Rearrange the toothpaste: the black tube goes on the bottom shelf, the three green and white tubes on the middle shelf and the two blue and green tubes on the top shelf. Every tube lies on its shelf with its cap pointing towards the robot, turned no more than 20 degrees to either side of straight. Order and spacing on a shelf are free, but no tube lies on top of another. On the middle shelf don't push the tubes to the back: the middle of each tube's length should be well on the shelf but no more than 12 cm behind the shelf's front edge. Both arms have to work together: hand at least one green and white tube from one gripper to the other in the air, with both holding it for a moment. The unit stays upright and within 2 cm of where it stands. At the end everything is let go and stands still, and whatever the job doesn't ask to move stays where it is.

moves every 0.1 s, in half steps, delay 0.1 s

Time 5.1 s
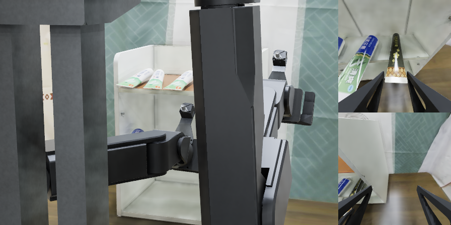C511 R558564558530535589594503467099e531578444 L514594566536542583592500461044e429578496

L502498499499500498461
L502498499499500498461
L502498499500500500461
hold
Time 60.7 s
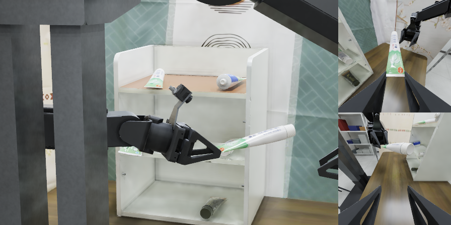C511 R570584521409530529530500595057e600522453 L523578524594531513515496401038e406556540

L526542548510550513490
L520540547506544515490
L518536554506538515490e550444548
Re504490502 L523516538505524506490e543468528
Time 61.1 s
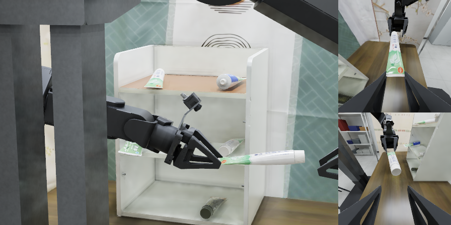C511 R570584521409530529530500595057e600522453 L525586531589540480478499402038e410542554

Re505488504 L525504521503510500490
L519498499500508500490
L519492489
L519492486
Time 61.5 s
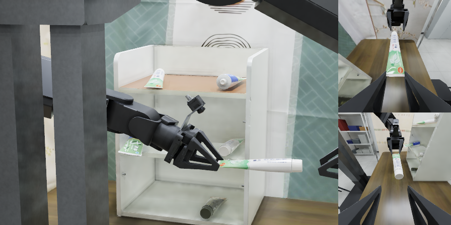C511 R571584521409530529530500595057e600521454 L525588537586544474471500404038e413537558

L518492484
L518492484
L517492485
L513492488
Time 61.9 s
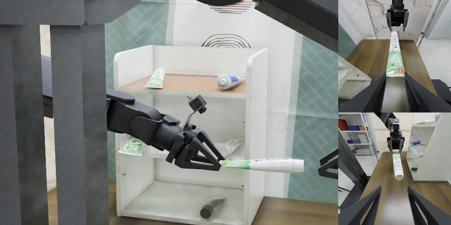C511 R571584521409530529530500595057e600521454 L527588536586543473470500404038e414537558

L506496495
hold
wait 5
R492500506
R486500511
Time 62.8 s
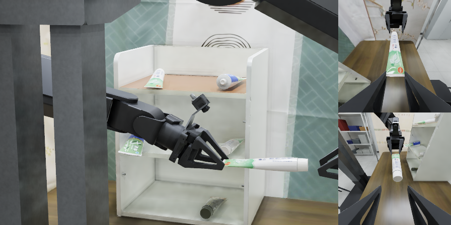C511 R571584521409530529530500595057e600521454 L528587535586543472469500405038e415538558

R468500521502496503500
R453500527504496505500
R441498531505496504500
R431496528504494505500
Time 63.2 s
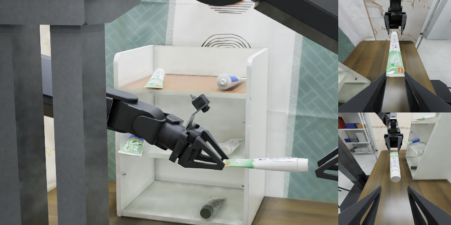C511 R569585524410533530532500595057e600522454 L528587535586543472469500405038e415538558

R435496516502494506500
R442502508502496506500
R457506499499496506500
R468508494499496506500
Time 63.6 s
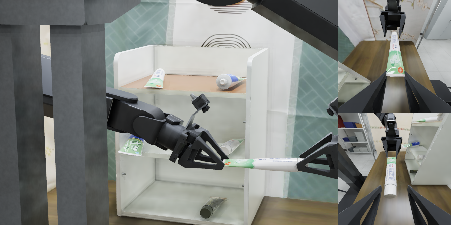C511 R562584528410532530531499595057e599525455 L528587535586543472469500405038e415538558

R476506495
R476506495
R476506495499498506500
R478506494499498506500
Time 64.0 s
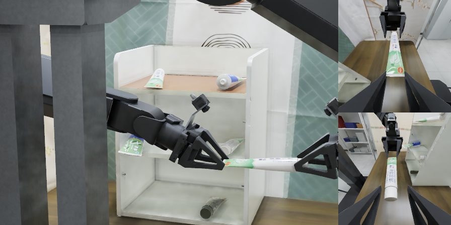C511 R561584528410532529531499595057e599526455 L528587535586543472469500405038e415538558

R482506496501498504460
R490502500501498502460
R496500501500498500460
R498500501500500500473
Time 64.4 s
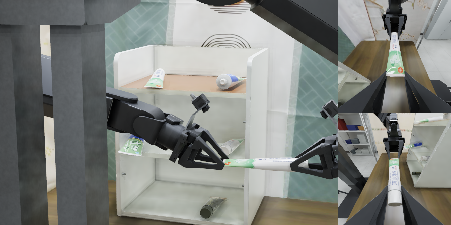C511 R559585527409530528530500595028e598527455 L528587536586543473470500405038e415537558

R498500501500500500474
R497500502501500502474
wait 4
L499500498500500500522
L499500498500500500522
L500500500500498500520
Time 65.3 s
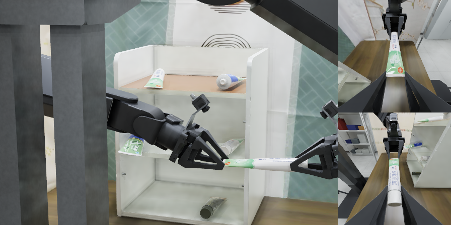C511 R558585528409530528530500596027e598527455 L528587536586543473470500405046e415537558

R506500495
R509500496
R509500496
R506500498
R506498498 L490502503
R506500498 L481502504
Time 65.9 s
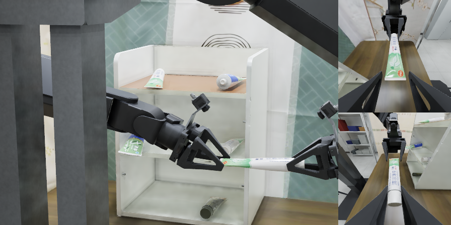C511 R557585528409529528529500596027e597528456 L528587536586542473470500405058e415537558

R509500496 L468504511
R512500496 L455508520
R507492500499506498490 L467524532502480503500
R501486504499510498490 L487532532502466506500
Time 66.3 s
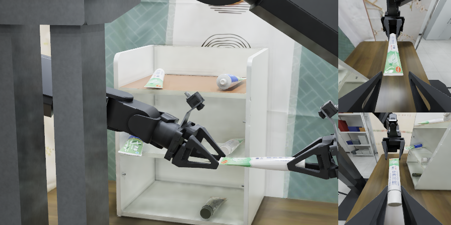C511 R557585528409529529530500595027e597528455 L525586537587542474472500404058e412538557

R479476518502522503490 L495536514499454506500
R461472529502534503490 L496530511500446503500
R440474537504544502490e481530437 L480520513498438501517
R426476542504548502490e476532441 L465516516498432501517e473584413
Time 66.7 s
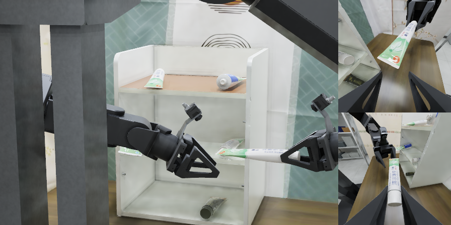C511 R555581534418530549551500586027e595532447 L523593544589546509509502400061e408547549

R406476544502552503490 L449506515496430498510e472582404
R396470554505558506490 L440506517494428495500
R372470559510558510490 L427498526496432495500
R368470563510562510490 L418496531496432495500
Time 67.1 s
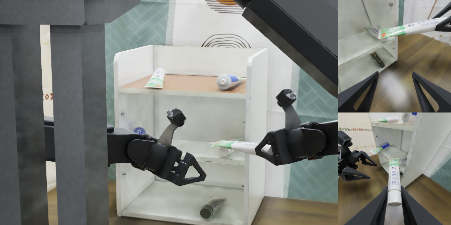C511 R544581546450533580584498554027e586543437 L511596551572546552558502419074e403561533

R380476566509564508490 L406494534499436496500
R387480566508564511490 L404496531499442496500
R400498564506560511490 L403490534500446497500e482524441
R406514557501556512490 L407490536500450497500e485520446
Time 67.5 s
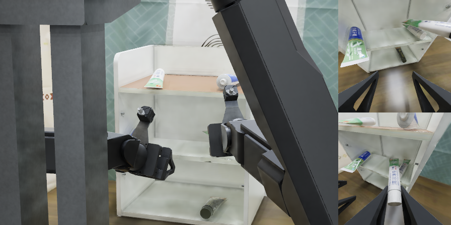C511 R527579559495529596600496507027e557568441 L491594559542544579588501452074e401568521

R426532547497548510490 L426492527499456496500
R439548542493540508490 L441492524502462499500
R461536531495524504490 L467490517502470499500
R469524523497512502490 L484494512503478500500e523518468
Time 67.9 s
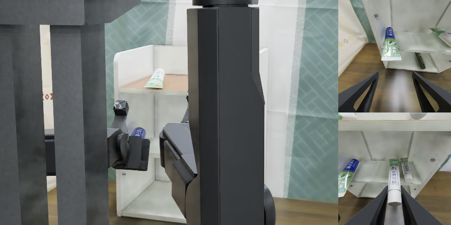C511 R515584566526530592596500473027e527579450 L477592565518543589598499481074e400571514

R487504517 L495502506501490502500e515514469
R495494514 L490514500497494502500
R492488516 L492516499
R493486515 L493510500
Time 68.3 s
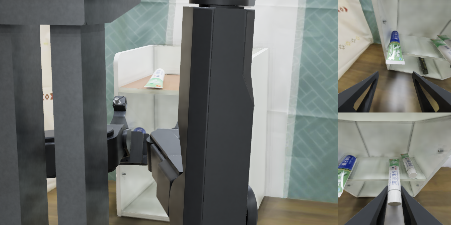C511 R514588567530532590595499469027e522579452 L476590566512541590599498488074e403573511

R493486515 L493510500
R493486515 L493508500
R494488512 L493508500
R496494508 L494506499
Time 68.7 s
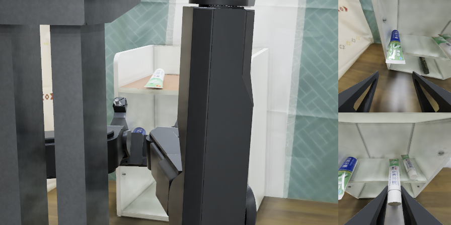C511 R514587568530531590595499469027e522579453 L476591566511542590599499488074e403573511

R497498502 L497504500
R497500502
hold
hold
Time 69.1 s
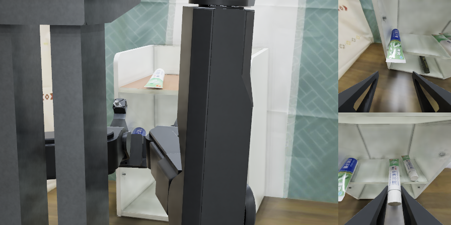C511 R513586568530531590595500469027e522579454 L476591566511542590599500488074e403573511

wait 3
R500500507 L499502506
R503500515 L501502512500498500500
R510498530498500501490 L503506528
R514500542e520494547 L508504541e517506493
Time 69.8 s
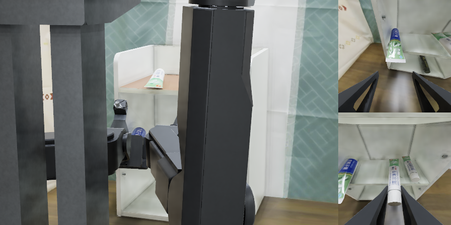C511 R513586571529530591595499469027e522579456 L476593566511543590599500487074e403573511

R520504547498504501490e523492555 L508496554503496498500e519504499
R520508550 L508494551502492496500
R517520540494500499490 L513500535
R518528531493502500490 L513490535
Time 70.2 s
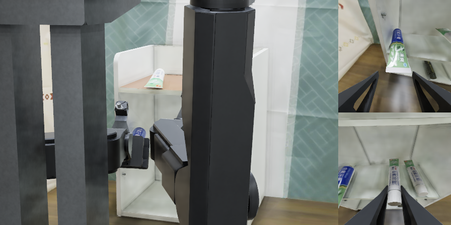C511 R515586580530531590595501469027e524578466 L475594575509543590599501489074e404573511

R514524519 L513488520
R511522512e513496515 L512492509
R508520501e517496510 L512492503
R507514500 L512492503
